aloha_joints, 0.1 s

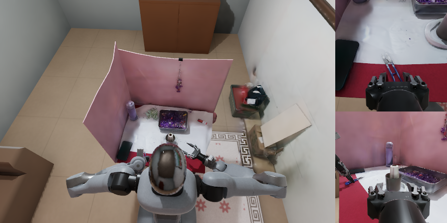R joints -33 12 -63 115 44 33 1, 346 -112 102, 58 80 -18, 81 -58 0, 67. L joints 78 -29 10 -141 -91 21 -73, 283 195 13, 48 -1 -88, -1 -100 0, 47. Camera -182 -7 1381, 55 3 -83, 6 -100 0
[1.359, -0.502, 0.178, -2.456, -1.591, 0.370, -1.279, 0.47, -0.576, 0.216, -1.093, 2.001, 0.766, 0.568, 0.015, 0.66]

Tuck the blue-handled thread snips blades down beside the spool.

[1.365, -0.504, 0.190, -2.438, -1.568, 0.363, -1.258, 0.45, -0.576, 0.216, -1.093, 2.001, 0.766, 0.568, 0.015, 0.67]
